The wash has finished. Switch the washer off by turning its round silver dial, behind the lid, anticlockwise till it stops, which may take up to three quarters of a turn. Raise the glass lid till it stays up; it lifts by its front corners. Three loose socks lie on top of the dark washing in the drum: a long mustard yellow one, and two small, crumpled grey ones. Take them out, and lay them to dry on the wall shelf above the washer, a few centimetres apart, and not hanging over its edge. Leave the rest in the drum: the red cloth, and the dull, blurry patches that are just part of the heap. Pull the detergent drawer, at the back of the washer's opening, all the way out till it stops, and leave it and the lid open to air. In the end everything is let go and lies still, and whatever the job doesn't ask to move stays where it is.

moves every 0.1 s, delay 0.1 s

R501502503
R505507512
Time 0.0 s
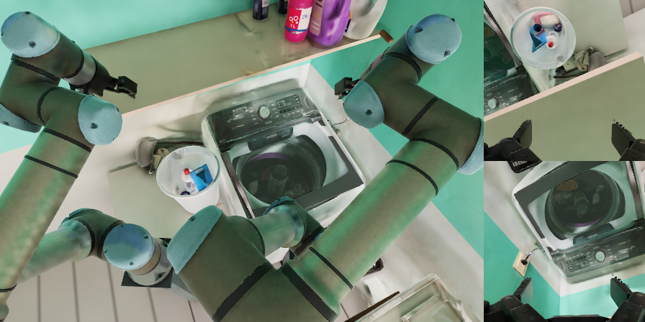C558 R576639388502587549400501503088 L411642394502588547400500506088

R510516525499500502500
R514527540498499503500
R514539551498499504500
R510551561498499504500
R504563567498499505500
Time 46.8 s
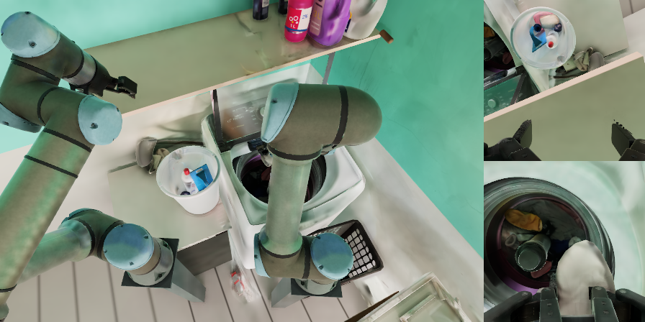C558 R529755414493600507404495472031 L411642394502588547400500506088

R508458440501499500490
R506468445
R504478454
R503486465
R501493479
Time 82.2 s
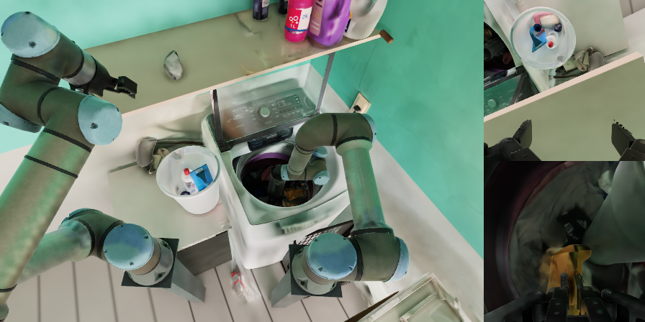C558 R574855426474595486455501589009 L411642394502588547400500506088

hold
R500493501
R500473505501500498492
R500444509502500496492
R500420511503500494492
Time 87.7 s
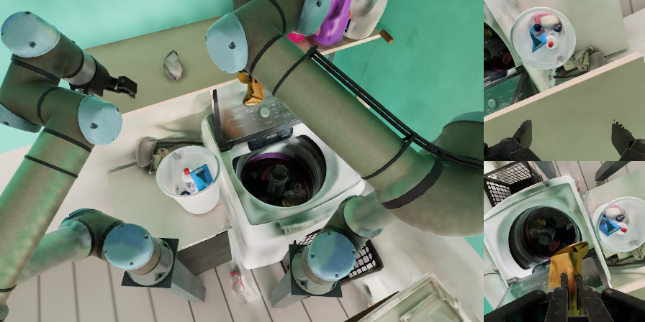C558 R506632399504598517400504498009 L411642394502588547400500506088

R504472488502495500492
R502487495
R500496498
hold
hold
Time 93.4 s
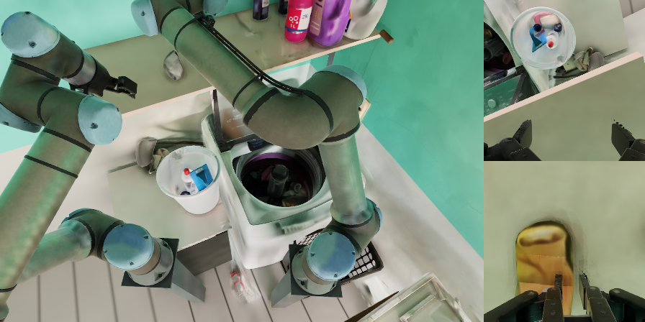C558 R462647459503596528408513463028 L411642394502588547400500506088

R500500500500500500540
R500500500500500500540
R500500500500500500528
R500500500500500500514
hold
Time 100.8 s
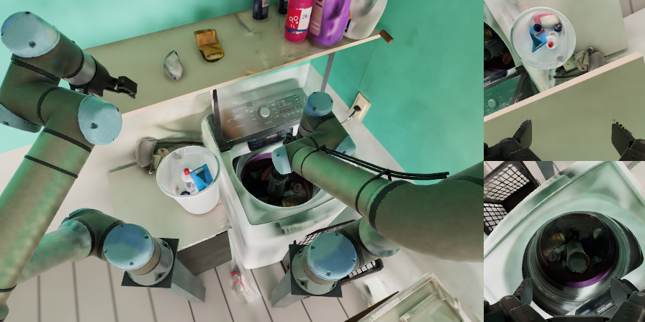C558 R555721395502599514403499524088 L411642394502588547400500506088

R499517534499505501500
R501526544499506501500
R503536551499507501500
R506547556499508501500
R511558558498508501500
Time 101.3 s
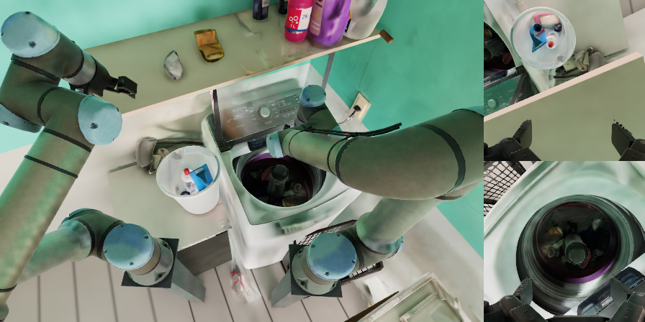C558 R555732413502599512405498532088 L411642394502588547400500506088

R516569557498509502500
R521578553498509502500
R525585546499509502500
R529589539498508501500
R531590530498508501500
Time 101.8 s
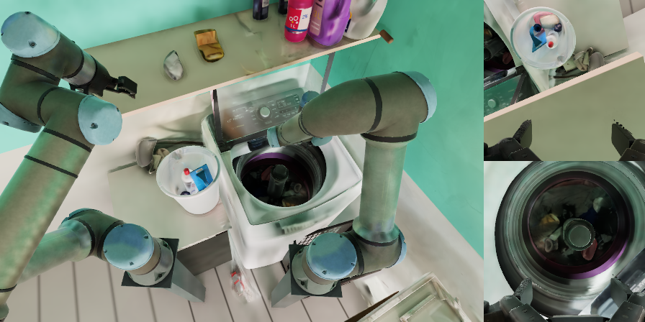C558 R564765436501600509410497544088 L411642394502588547400500506088

R531587521498507501500
R528579512499507502500
R524567506499506501500
R519552502500504501500
R512533501
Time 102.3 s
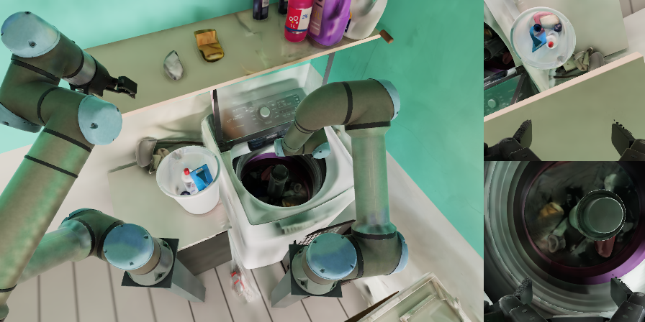C558 R576798443500600507415496553088 L411642394502588547400500506088

R507515500
R502504501
hold
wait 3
R500507502
R499525506501501500500
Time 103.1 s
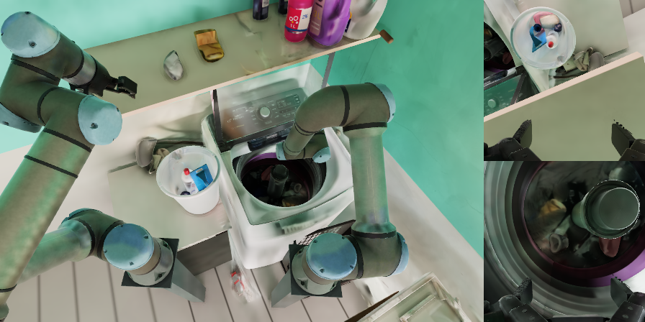C558 R579806444500600507416496554088 L411642394502588547400500506088

R499551510
R499575510503501500500
R499589506503500500500
R500593499504500500500
R501588493
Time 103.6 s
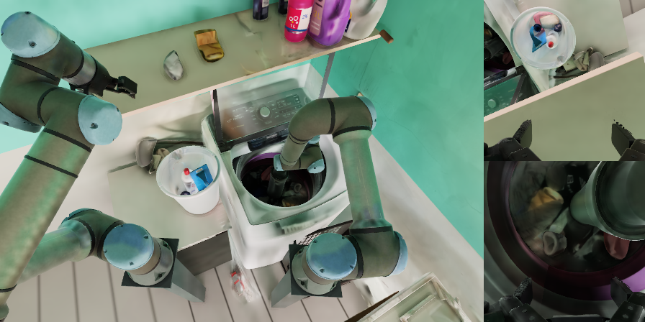C558 R579834447500599511417494555088 L411642394502588547400500506088

R501573489503500500500
R501548491
R500522495
R500506499
hold
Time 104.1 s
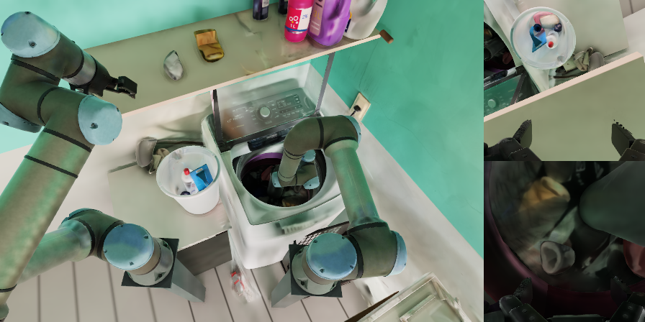C558 R579859444500599514417492555088 L411642394502588547400500506088

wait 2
R500513501
R500542500501499498500
R501568498501499496500
R501565494501499496500
R501535496
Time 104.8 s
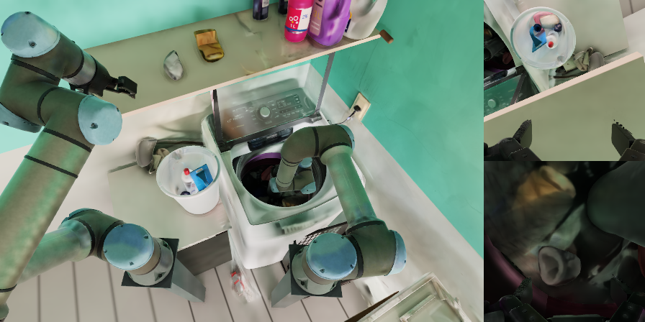C558 R579874443503599515416494554088 L411642394502588547400500506088

R500510498
hold
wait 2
R503511502498500498500
R508532503496499495500
R510541503495499493500
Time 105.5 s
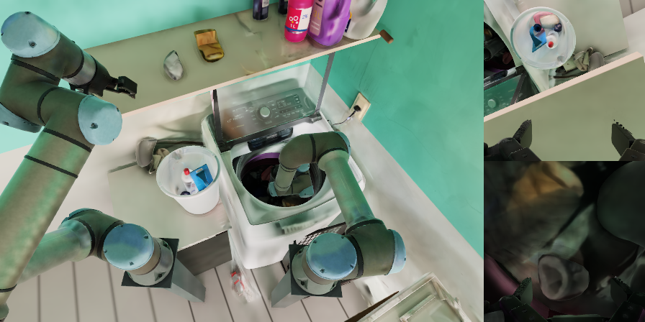C558 R579880443504599515416496554088 L411642394502588547400500506088

R507528500497499496500
R502508499
hold
hold
hold
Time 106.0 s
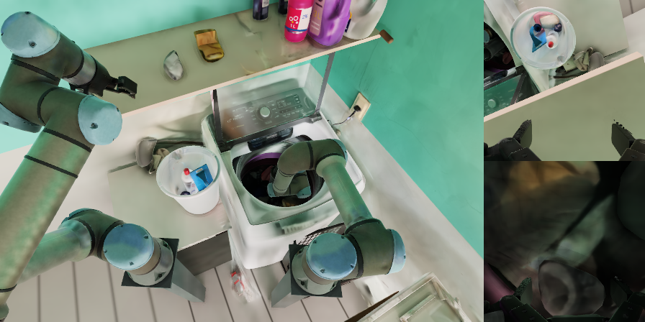C558 R582891443509599510415503553088 L411642394502588547400500506088

R501500500500500500460
R501500500500500500460
R501500500500500500460
R500500500500500500460
R500500499500500500460
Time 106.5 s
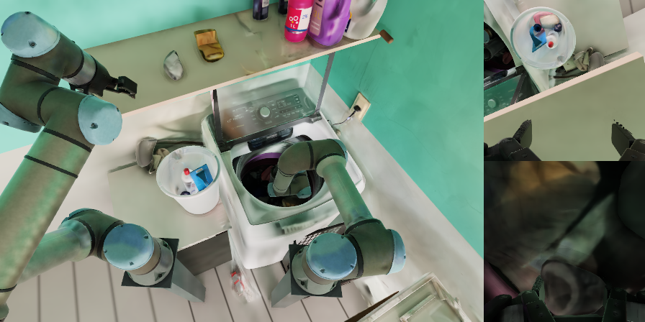C558 R582891443509599510415502553061 L411642394502588547400500506088

R500500499500500500460
R500500500500500500460
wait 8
R499491501
R496468504501501503490
R493438505502501505490
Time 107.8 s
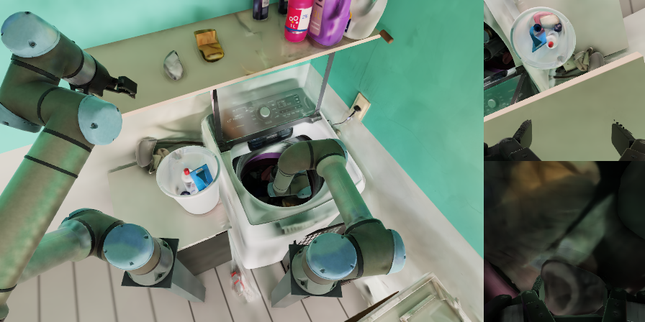C558 R582890443509599510415502553061 L411642394502588547400500506088

R491419504503501508490
R493420498502501507490
R496442497502501505490
R498472498
R500493500
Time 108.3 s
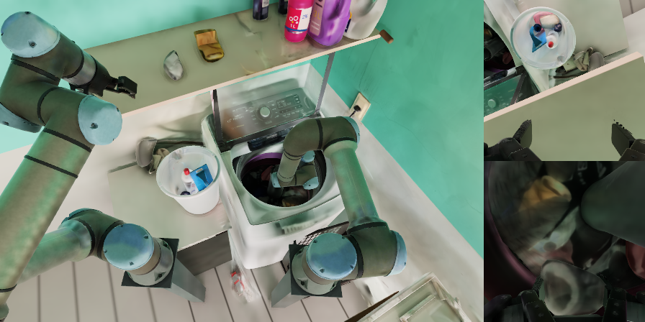C558 R579860444500599513416493554061 L411642394502588547400500506088

hold
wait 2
R500493501
R499473505499500500490
R499446510498500500490
R499422511497500500490
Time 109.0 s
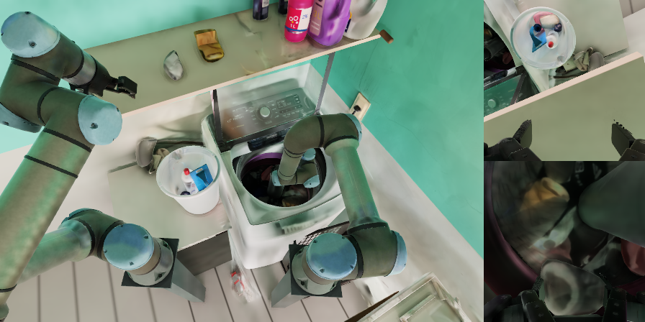C558 R579853445500599513416493555061 L411642394502588547400500506088

R499409506497500500490
R500405499496500500490
R501413493497500500490
R501429490497500500490
R501454491
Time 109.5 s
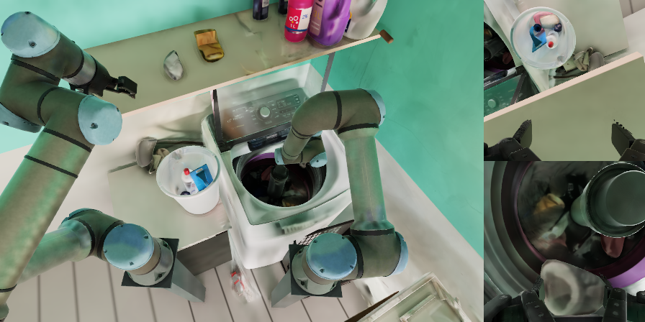C558 R579815445500600508417496555061 L411642394502588547400500506088

R500479495
R500495498
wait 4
R499496501
R495485503
R488469505
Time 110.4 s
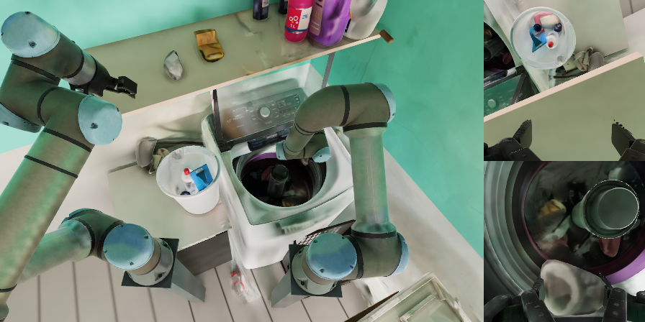C558 R579805444500600507417496555061 L411642394502588547400500506088

R480452505
R475437504
R472424501500500499490
R469413496
R466406488
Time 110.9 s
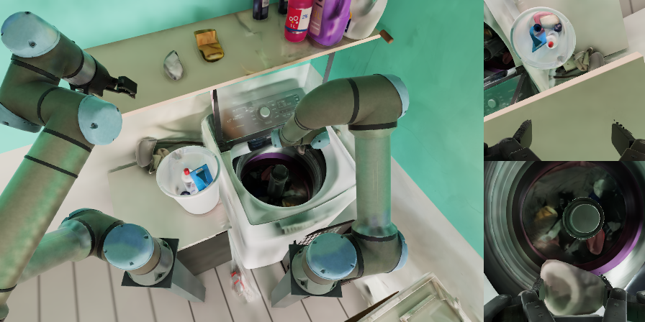C558 R569780445500600507417497555061 L411642394502588547400500506088

R466402478500500498490
R468401469
R471401460
R476406452501500499490
R481412445
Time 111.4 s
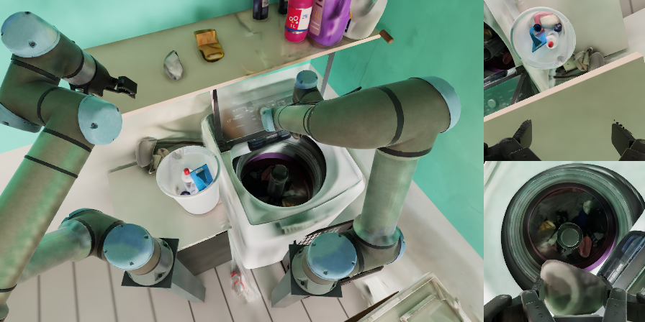C558 R554735433502600507416498555061 L411642394502588547400500506088

R487421440
R492430437501499499490
R497440437
R501451440
R505460445501500499490
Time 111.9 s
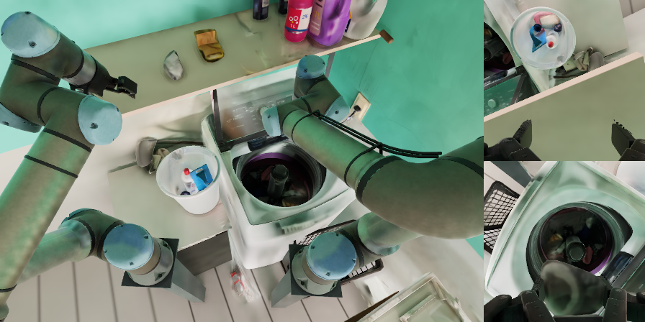C558 R549702405504600508416499554061 L411642394502588547400500506088

R507470453
R507478461
R506485471
R504492482
R502497492
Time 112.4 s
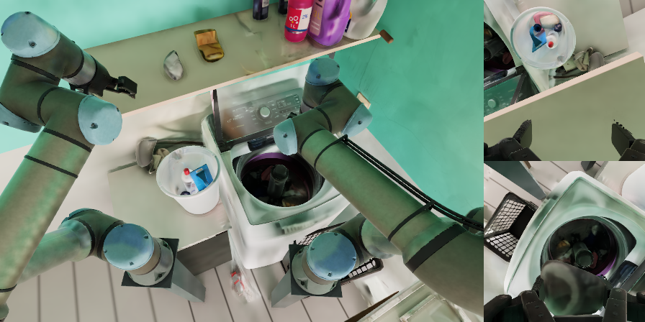C558 R551690387504600509416499554061 L411642394502588547400500506088

hold
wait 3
R498496503
R494484509
R487466517500500499490
R481450524
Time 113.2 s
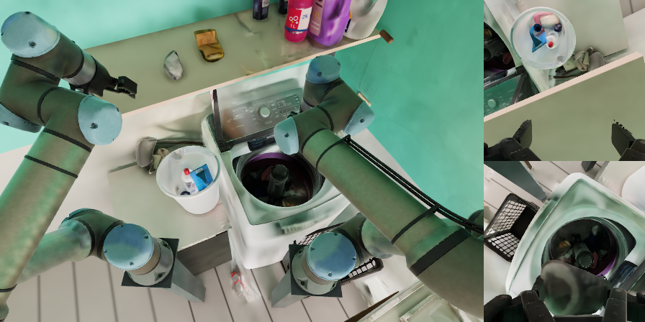C558 R550686387505600509416499554061 L411642394502588547400500506088

R476438528
R474431529501500499490
R474428528
R475430524
R478436520500500499490
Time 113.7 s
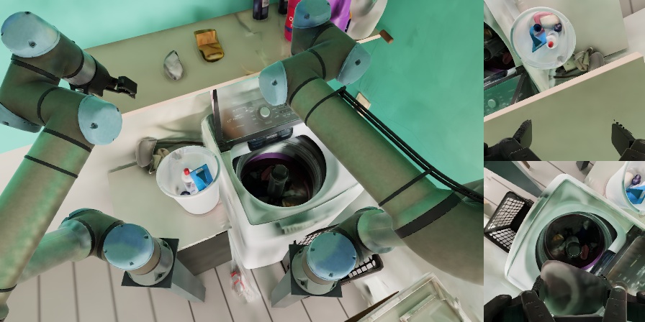C558 R540658399506599509416500554061 L411642394502588547400500506088

R482445515
R487458511
R492474507
R496489503
R498497502
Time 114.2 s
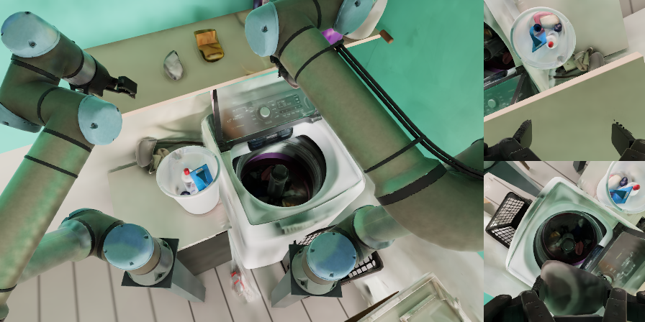C558 R534638405507599509416501554061 L411642394502588547400500506088

hold
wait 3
R496499506
R486497523
R472496548501499499490
R460499570
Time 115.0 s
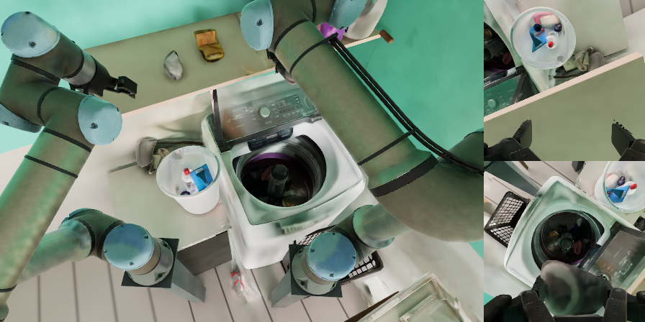C558 R530637410507599509416501554061 L411642394502588547400500506088

R453506585
R450516591
R452524589500500499490
R458530580
R468529563
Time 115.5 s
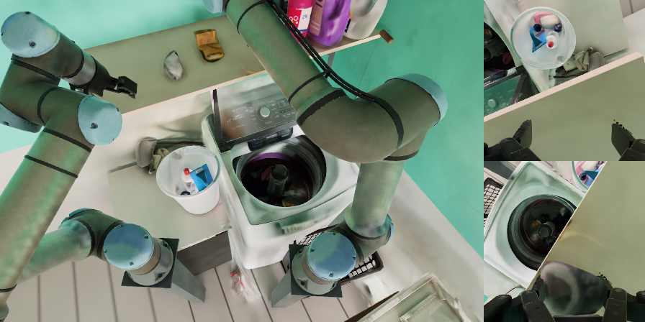C558 R510642448509599510415502553061 L411642394502588547400500506088

R481522540
R492511518
R499503505
hold
hold
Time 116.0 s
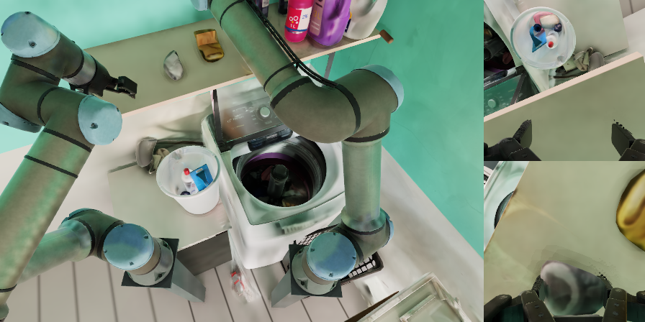C558 R504649462509599510415502553061 L411642394502588547400500506088

hold
R501502501
R500502500
R500503500
R500503500
R500503500
R500502500
R501503499
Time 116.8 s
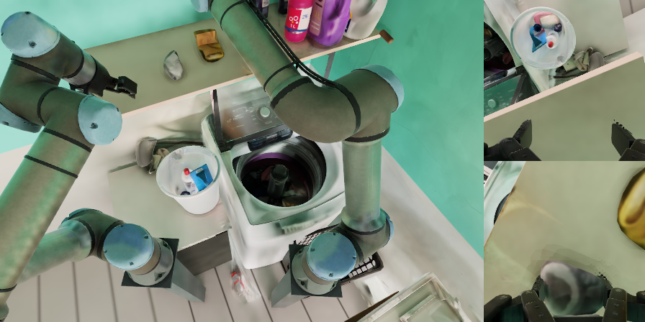C558 R504650462509599510415502553061 L411642394502588547400500506088

R501502499
R501502499
R500501500
R500501499
R500502499
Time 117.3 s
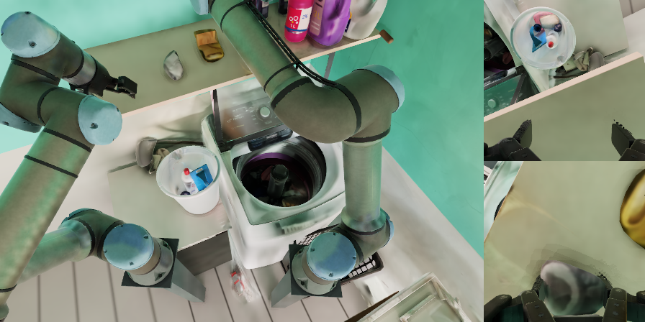C558 R504652462509599510415502553061 L411642394502588547400500506088

R501502499
hold
R500500499
R500501499
R500502499
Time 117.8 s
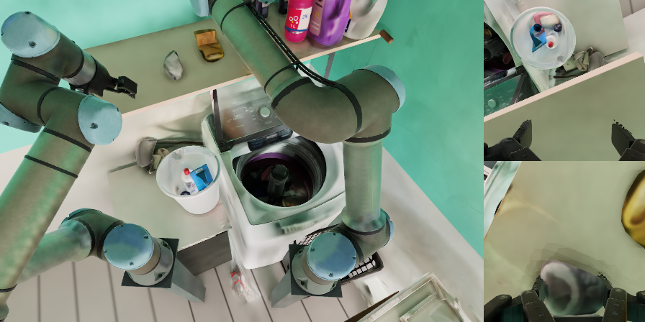C558 R504653462509599510415502553061 L411642394502588547400500506088

R500502500
R500501500
R500501499
R501502499
R501502499
